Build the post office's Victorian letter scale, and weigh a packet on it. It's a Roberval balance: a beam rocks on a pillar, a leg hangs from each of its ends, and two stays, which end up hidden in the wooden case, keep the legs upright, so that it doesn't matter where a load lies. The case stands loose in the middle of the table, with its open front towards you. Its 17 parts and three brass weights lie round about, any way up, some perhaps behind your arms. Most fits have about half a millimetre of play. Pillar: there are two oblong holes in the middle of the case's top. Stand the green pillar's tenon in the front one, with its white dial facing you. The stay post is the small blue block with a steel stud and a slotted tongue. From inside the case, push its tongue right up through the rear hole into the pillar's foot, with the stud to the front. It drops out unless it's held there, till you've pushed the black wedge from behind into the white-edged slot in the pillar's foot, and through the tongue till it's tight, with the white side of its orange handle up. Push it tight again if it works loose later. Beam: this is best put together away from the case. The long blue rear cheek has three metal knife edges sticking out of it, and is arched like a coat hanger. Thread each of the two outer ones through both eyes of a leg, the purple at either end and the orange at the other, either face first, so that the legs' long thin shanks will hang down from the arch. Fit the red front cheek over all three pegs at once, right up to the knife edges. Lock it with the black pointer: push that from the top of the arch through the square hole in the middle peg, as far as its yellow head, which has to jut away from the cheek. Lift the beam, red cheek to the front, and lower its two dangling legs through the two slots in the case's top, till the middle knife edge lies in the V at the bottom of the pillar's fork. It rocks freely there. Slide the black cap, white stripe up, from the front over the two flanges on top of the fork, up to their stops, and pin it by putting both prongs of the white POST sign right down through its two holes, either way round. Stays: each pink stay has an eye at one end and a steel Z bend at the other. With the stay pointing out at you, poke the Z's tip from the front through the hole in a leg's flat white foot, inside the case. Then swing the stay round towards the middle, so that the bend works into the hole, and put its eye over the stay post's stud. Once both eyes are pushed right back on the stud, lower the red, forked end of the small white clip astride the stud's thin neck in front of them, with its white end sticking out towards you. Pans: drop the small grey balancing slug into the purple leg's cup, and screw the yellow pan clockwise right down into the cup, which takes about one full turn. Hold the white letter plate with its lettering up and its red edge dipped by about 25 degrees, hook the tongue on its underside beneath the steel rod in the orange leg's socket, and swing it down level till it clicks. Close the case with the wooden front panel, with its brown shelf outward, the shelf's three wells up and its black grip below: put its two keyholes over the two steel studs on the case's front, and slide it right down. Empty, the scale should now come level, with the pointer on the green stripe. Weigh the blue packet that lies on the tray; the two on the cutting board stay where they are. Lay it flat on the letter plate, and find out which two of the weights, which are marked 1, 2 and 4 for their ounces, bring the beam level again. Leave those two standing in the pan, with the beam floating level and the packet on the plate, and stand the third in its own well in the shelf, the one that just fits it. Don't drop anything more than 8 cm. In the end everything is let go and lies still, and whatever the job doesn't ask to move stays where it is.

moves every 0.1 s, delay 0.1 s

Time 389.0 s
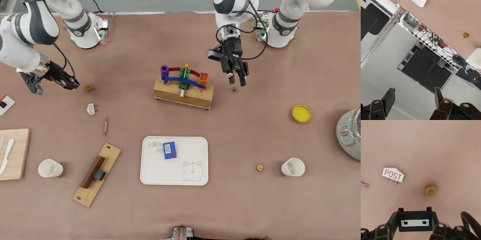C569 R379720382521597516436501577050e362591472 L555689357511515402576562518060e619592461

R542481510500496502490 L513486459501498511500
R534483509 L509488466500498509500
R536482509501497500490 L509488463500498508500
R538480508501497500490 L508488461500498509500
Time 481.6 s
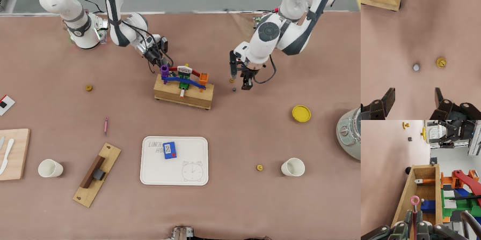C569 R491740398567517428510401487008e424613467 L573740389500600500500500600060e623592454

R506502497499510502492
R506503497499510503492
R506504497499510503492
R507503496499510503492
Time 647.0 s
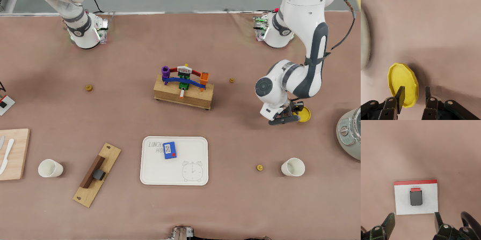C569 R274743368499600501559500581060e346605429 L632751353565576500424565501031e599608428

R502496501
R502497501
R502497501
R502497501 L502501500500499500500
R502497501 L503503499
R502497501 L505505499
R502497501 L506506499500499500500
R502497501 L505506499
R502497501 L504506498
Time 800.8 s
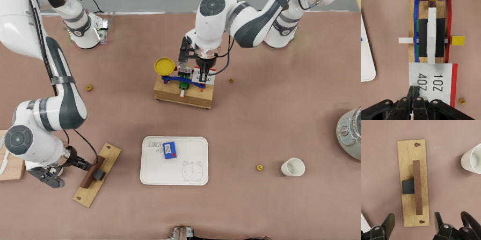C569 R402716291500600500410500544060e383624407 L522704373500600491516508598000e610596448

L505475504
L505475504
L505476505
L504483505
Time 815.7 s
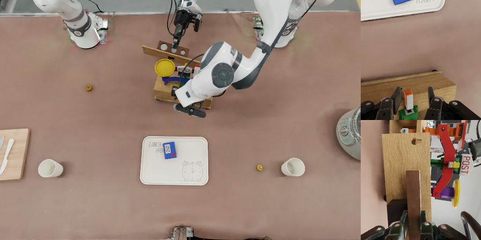C569 R492724425474518405506402480019e434625462 L497717358465591521409462515040e595612426

R542520477482496495490
R533515478485497496490
R520509475489500498490
R509505471492502500490
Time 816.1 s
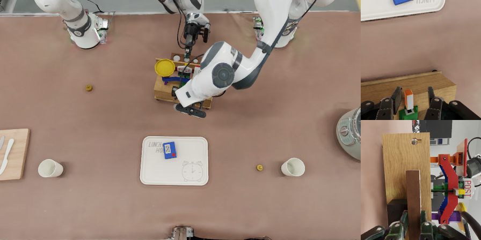C569 R506732418483505402501400495019e442640464 L497717358465591521409462515040e595612426

R502502468494503501490
R498502467496502501490e502507498
R497503470497502501490e501504498
R497503474498502501490
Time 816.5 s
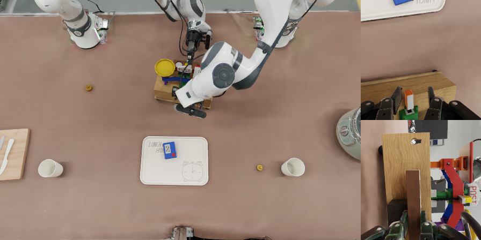C569 R507735410483502401499400499019e444644463 L497717358465591521409462515040e595612426

R497499482497502501490
R497498489498502501490
R498497493498502502490
R498497494498502502490
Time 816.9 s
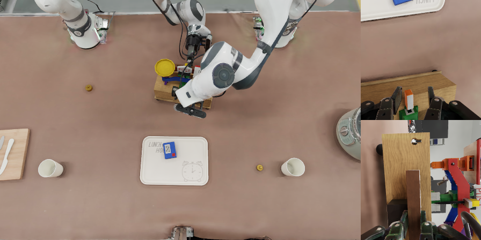C569 R507736406483501402499400499019e444644462 L497717358465591521409461515040e595612426

R498497494498502502490
R498497494498502502490
R498497494498502502490
R498497494498502502490
R498497495498502502490
R498498496
R498498499
R499499501
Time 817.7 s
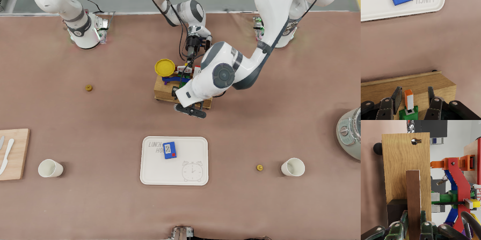C569 R507736404482500402499400500019e444645462 L497717358465591521409461515040e595612426

R499498501
R499498501
R499498502
R499498502
R499498502
R499498502
R499498502
R499498502
R499498502
R499499501
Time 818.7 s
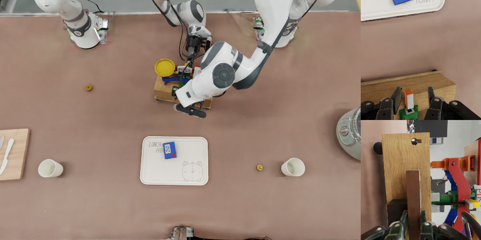C569 R507735404482500402500400500019e444645462 L497717358465591522409461515040e595612426

hold
hold
hold
hold
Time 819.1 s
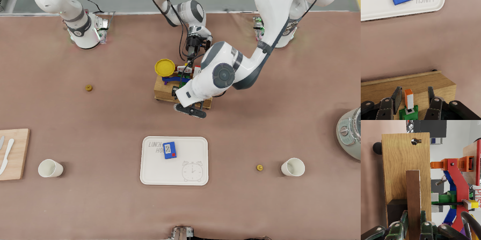C569 R507735404482499402501400501019e444645462 L497717358465591522409461515040e595612426

hold
hold
hold
hold
hold
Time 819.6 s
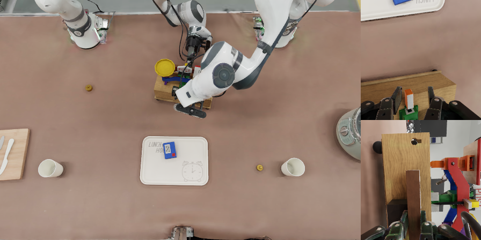C569 R507735404481499402501400501019e444645462 L497717358465591522409461515040e595612426

hold
R500499499500499499490
R500499497
R500499497
R500499497
R500499498
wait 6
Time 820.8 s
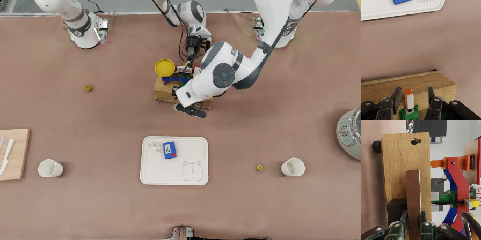C569 R506735404481499402501400501019e444645462 L498717358465591522409462515040e595612426

hold
R500499498
R500498498
R500498499
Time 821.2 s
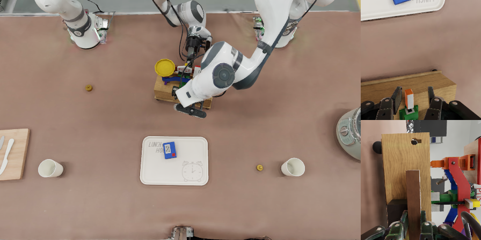C569 R506736404481499402500400501019e444645462 L498717358465591522409462515040e595612426

hold
hold
hold
hold
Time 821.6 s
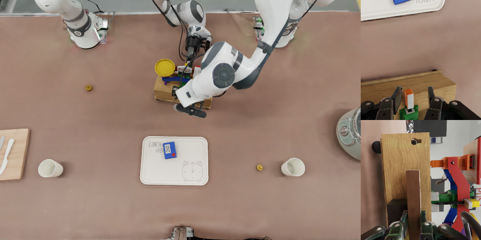C569 R506735404481499402500400501019e444645462 L498717358465591522409462515040e595612426

hold
hold
hold
R499501498
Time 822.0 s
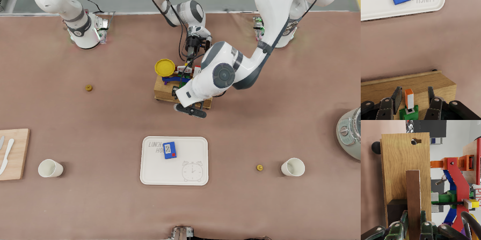C569 R506735404482499402500400501019e444645462 L498717358465591522409462515040e595612426

R499501496
R499501495
R499500494
R499500494
R498500494
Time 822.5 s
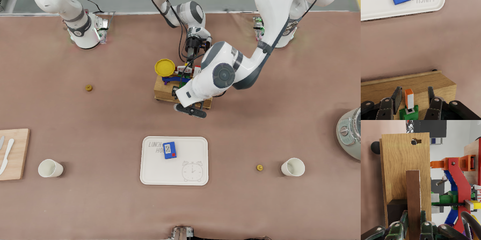C569 R506735402482499402500400501019e444644461 L498717358465591522409462515040e595612426

R498500494
R498500495
R498500494
R498499494
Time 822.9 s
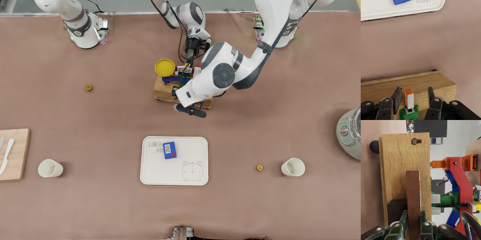C569 R506735401482500402500400500019e444644461 L498717358465591522409462515040e595612426

R498499495
R498499495
R498500495
R498500495
R498500495
R498500495
R498500495
R498500495
R498499496
R499500498
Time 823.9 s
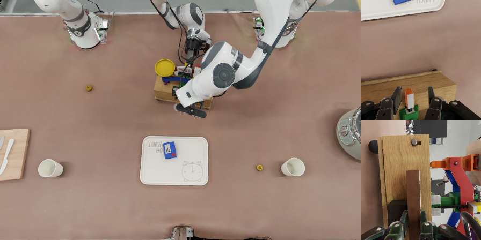C569 R506735400482500402500400500019e443644460 L498717358465591522409462515040e595612426

R499500498
R499500498
R499500498
R499500498
R499500498
R499500498
R499500498
R499500498
R499500498
R499500499500499500490
R500500499
R500502499
R500504499
R500506499
R500508499
R500510499
R500512499
R500512499
R500512499
R500512499
R500512499
R500512499
R500512499
R500512499
R500512499
R500512499
R500512499
R500512499
R500512499
R500512499
R500509500
R500506500
R500503500
R500500499
R499500499500499500490
R499499499
hold
R499499498500498500490
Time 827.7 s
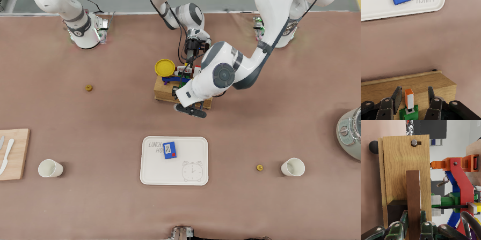C569 R506735400483499401500400501019e443644460 L498717358465591522409462515040e595612426

R499499498
R499498498
R498499498
R498499498
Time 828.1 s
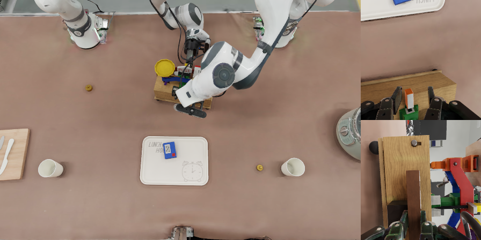C569 R506735400485499401500400501019e443643460 L498717358465591522409462515040e595612426

R499500499
hold
R500500499
R500499499
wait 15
R500500499
R500501499
R500502499
R500503499
R500504499
R500505499
R500506498
R500507498
R500507498
R500507498
R500507499
R500507499
R500507498
R500507498
R500507498
R500507498
R500507498
R500507498
R500507498
R500507498
R500507498
R500505499 L499506500500499500460
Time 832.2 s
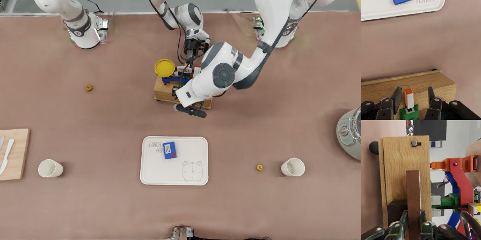C569 R506735400485499401500400501019e443643460 L498717358465591522409462515040e595612426

R500504499 L499512499500499500460
R500503499 L499517499500499500461
R500502500 L498521499500499500476
R500500500 L497523497500500501491
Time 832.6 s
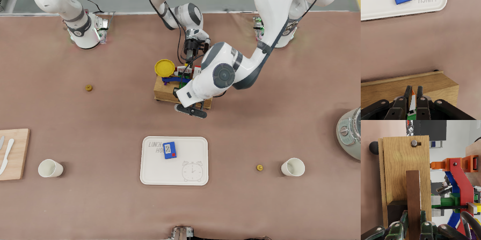C569 R506735400485499401500400501019e443643460 L498719358465591521409462514005e595612426

R500499500 L496524497
L496523498
L496522501
L496516504
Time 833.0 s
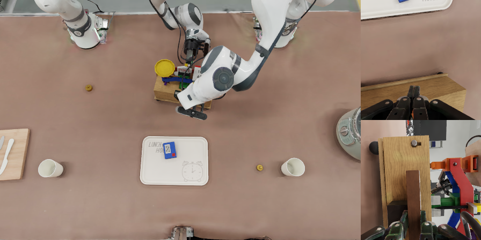C569 R506735400485499401500400501019e443643460 L499725358465591520409462514000e594613425

L496510506
L496505508
L496502508
R500499499 L497501508
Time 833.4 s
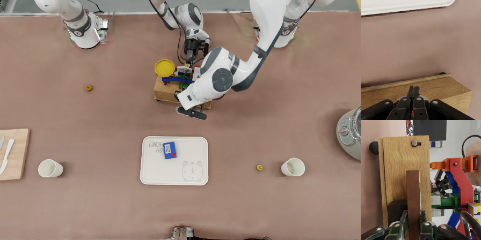C569 R506735400485499401500400501019e443643460 L499728360465592520409462514000e594614425

R500499498 L498499508
R500499497 L499498507
R499499496 L500497507
R499499496 L500497507
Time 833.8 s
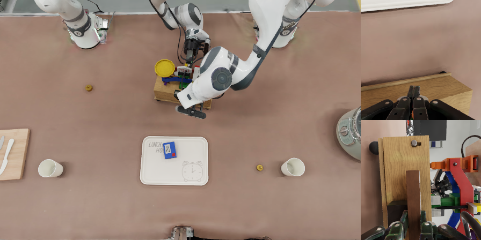C569 R506735400485499401500400501019e443643460 L498729361465592520409462514000e593613425

R499499495 L499497507
R500499495 L499497507
R500500495 L499497507
R500499495 L499497507
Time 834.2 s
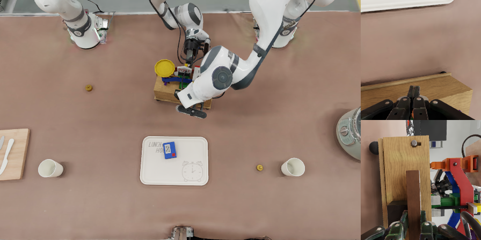C569 R506735400485499401500400501019e443642460 L499729361465592520409462514000e594613426

R500498495 L499497507
R500498495 L499498507
R499498496 L499498507
R498498496 L499498506
R498499496 L499498506
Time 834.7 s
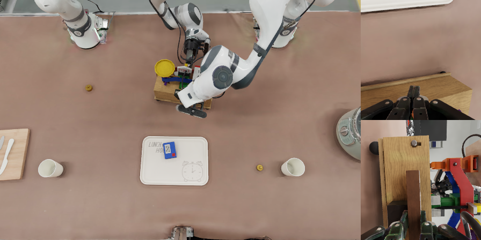C569 R506735400485500401500400500019e443642460 L499729361464591519409462515000e594613426

R498500496 L499498506
R498500496 L499498506
R498501496 L499498506
R499501495 L499498506
R499501495 L499498506
R500501495 L499498506
R500500495 L499499506
R501500495 L499499506
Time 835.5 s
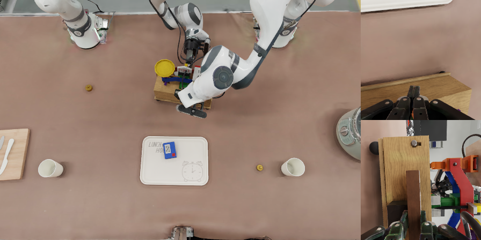C569 R506735400485500401500400500019e443642460 L498728361464591520409461515000e594613426

R500499495 L499499506
R500498495 L499499506
R499498495 L499499506
R499498495 L499499506
R499499495 L500499506
R500500495 L500499506
R500501496 L499499506
R500502496 L499499505
R500504496 L499499505
R500505497 L499499504
R500507497 L499499504
R501508497 L499499504
R501509497 L499499504
R501511497 L499499504
R501511497 L499499504
R501512497 L499499504
R501512497 L499499504
R501512497 L499499504
R501512497 L499499504
R501512497 L499499504
R501512497 L499499504
R501512497 L499499504
R501512497 L499499504
R501512497 L499499504
R501512497 L499499504
R501512497 L499499504
R501512497 L499499504
R501512497 L499499504
R501512497 L499499504
R500509497 L499499504
R500506497 L499499505
R500503497 L499499505
R499501497 L500499506
R499500497 L500499507
R499499497 L500499508
R499499496 L500499509
R499499496 L500499511
R499499495 L501499512
R499499495 L501499512
R499499495 L501499512
R499499495 L501500513
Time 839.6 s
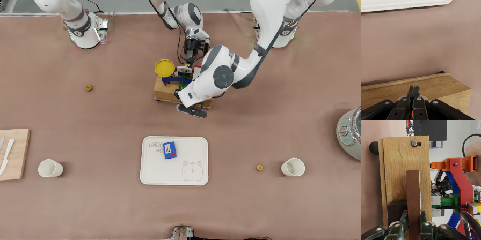C569 R506735400485500401500400500019e443642460 L498728361464591519409461515000e594612426

R499499495 L501500513
R499499495 L501500513
R499499496 L500500510
R499499497 L500500508
R500499498 L499500505
R500499499 L499500503
R500499500 L499500502
L498500501
L498500499
R500498500 L498500498
R500498500 L498500496
R500497500 L497500494
R501497500 L497500494
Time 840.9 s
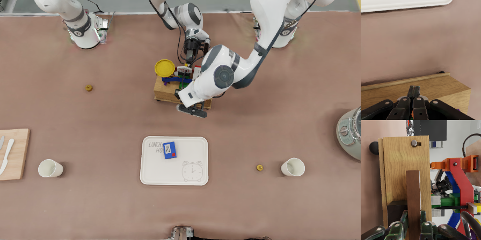C569 R506735400485500401500400500019e443642460 L499728361464591519409461514000e594612426

R501497499 L497501494
R501497499 L497502494
R501497500 L497503494
R501497499 L497504494
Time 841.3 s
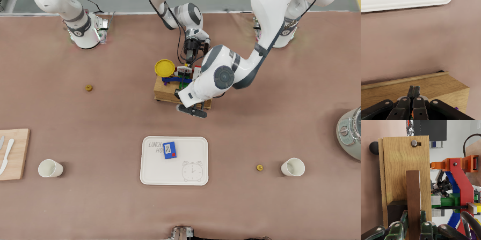C569 R506735400485500401500400500019e443642460 L498727361464591520409460514000e595612426

R501497500 L497505494
R501497500 L498505494
R501497500 L499505493
R501497499 L500504493
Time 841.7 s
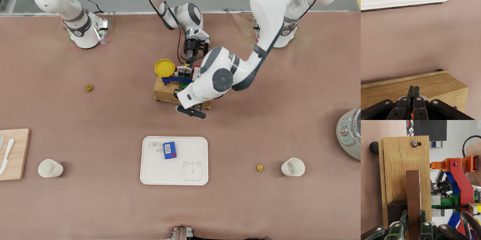C569 R506735400485500401500400500019e443642460 L498727361464591523409460514000e594613425

R501497500 L500503493
R501497500 L501502493
R501497500 L501502493
R501497500 L501502493
R501497499 L501502493
R501497500 L501502493
R501498500 L501501492
R501500500 L501500491
R501502501 L500498490
R501504501 L500496489
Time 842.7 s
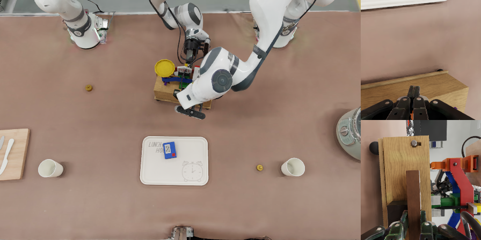C569 R506735400485500401500400500019e443642460 L497728361464590523409460515000e594614424

R501506501 L501496489
R501508501 L502496490
R501510501 L503498492
R501512501 L504499493
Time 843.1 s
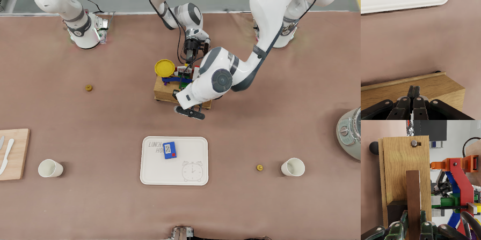C569 R506735400485500401500400500019e443642460 L496726360463590522410460515000e594614424

R501513501 L504500494
R501515501 L504500494
R501515501 L504500495
R501516501 L503500497
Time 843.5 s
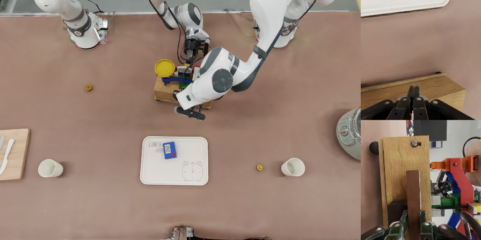C569 R506735400485500401500400500019e443642460 L497726359464591521409460515000e594614424

R501516501
R501516501
R501516501
R501516501
R501516501
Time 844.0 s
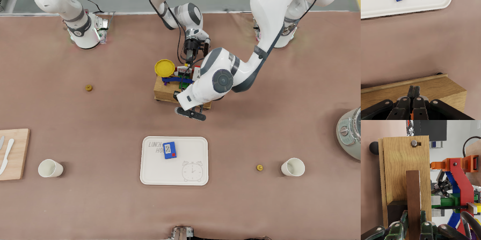C569 R506735400485500401500400500019e443642460 L498726358464591521409461515000e594614424

R501516501
R501516501
R501516501
R501515501
R501516501
R501516501
R501515501
R501515501
R501515501
R501515501
R501515501
R501515501
R501515501
R501515501
R501515501
R501515501
R501511500
R501507500
R501503500
R501500500
R501500500501500500490
R501501500
R501502500
R501503501502500500490
R501505501503500499490
R501506501504500499490
R501508501504500499490
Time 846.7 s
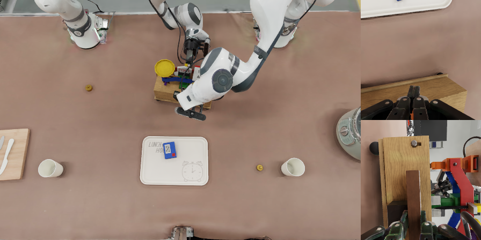C569 R506735400486500401500400500019e443642460 L498726358464591521409461515000e594614424

R501509501504500499490
R501510501504501499490
R501511501504501499490
R501511501504501499490
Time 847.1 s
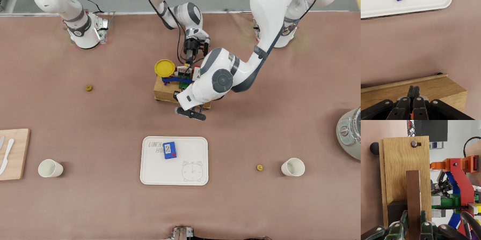C569 R506735400486501401499400499019e442641460 L498726358464591521409461515000e594614424

R501511501504501499490
R501511501504501499490
R501511501504501499490
R501511501504501499490
R501511501504501499490
R501511501504501499490
R501511501504501499490
R501511501504501499490
R501511501504501500490
R501511501504501500490
R501511501504501500490
R501511501504501500490
R501511501504501500490
R501511501504501500490
R501508501503500500490
R500504501502500500490
R500502500501500500490
R500500500
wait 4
R500500500500500500525
R500500500500500500525
R500500500500500500525
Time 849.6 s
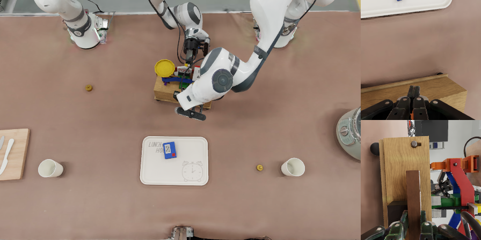C569 R506735399486501401499400499022e442641460 L498726358464591521409461515000e594614424

R501500502500500500518
R502501507500499500506
R502503508
R502502508
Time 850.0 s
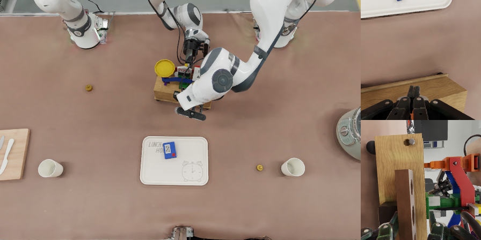C569 R505735398486501401499400499043e442641459 L498726358464591521409461515000e594614424

R503502507
R503502507
R503502507
R503502507
R503502507
R503502507
R503502507
R502502507
R502502506
R501502505
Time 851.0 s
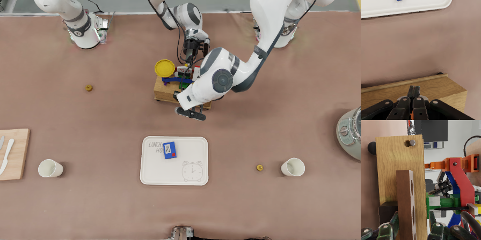C569 R506735398486501401499400499043e442641459 L498726358464591521409461515000e594614424

R501501504
R501501504
R501501504
R501501504
R501501504
R500501503
R500501502
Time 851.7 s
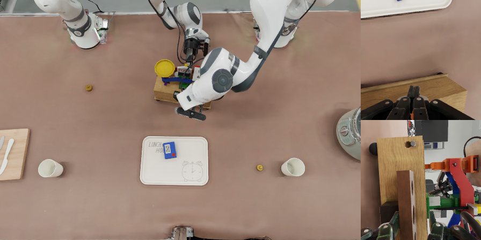C569 R506735399487501401499400499043e442641459 L498726358464591521409461515000e594614424

R500502501
hold
hold
hold
R500502500
R500502500
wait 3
R500502505500501500532 L499491497500500500540
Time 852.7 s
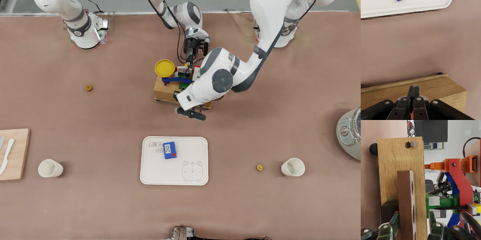C569 R506735400487501401499400499043e442641460 L498726358464591521409461515000e594614424

R501503510500501500532 L499482495500500500540
R502502517500501500531 L499473492500500499540
R503501522500501500519 L501468491500501499540
R504498527501501500508 L512475488499506498534
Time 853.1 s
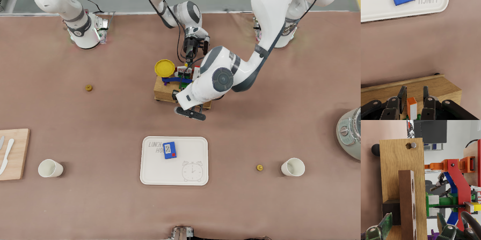C569 R506735402488500401500400500071e442641461 L497722357464591520409461515032e594613425

R503495530 L523485486497511498522
R496488527504505497500 L537498481496518498510
R488481522506507494500 L547506477494524498500
R476469515511510489500 L556510472494528498500
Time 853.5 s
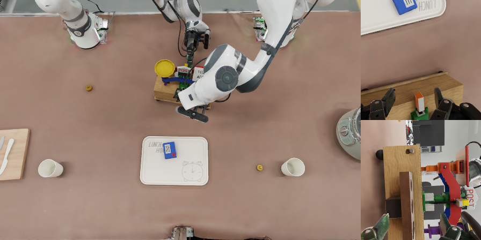C569 R507733411489500401499400500075e442640464 L503717352468593520410464526060e596612425

R466457510514512486500 L560511469493531498500
R452444505518514481500 L561511468493533497500
R441437501521514478500 L560511468493534497500
R433437495523514476500 L558512467494535497500
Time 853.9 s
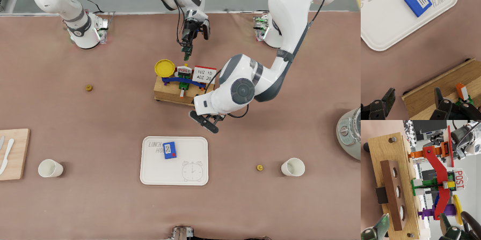C569 R501723416477512403484402492075e436629463 L522719343478595520421470554060e600612421

R428439492524514474500 L557514466495535497500
R425444486523514473500 L556516465495535497500
R423449484522515473500 L555518464495535497500
R425454479522515473500 L553518464496535497500
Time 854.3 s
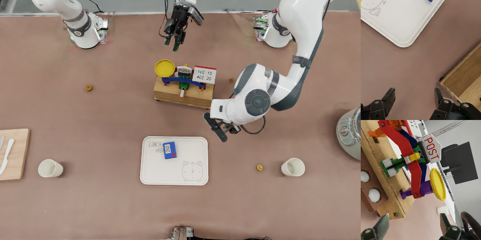C569 R484706413469540414457413475075e412605462 L541721333489598519443478580060e604613418

R427457476521515472500 L552518464496535497500
R434462469521514472500 L549517463496535497500
R439465464521514472500 L548517463496535497500
R448472454521514472500 L544518463496534496500
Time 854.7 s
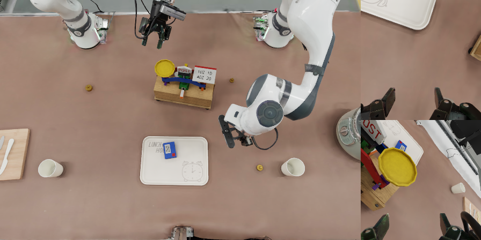C569 R464695405469564430432434470075e384592470 L558725322499599515473486595060e606616414

R457478447521514472500 L542518462496534497500
R472489436519512474500 L536519461495535497500
R485497427517511476500 L533520461495535497500
R501508423515510478500 L530520462494535497500
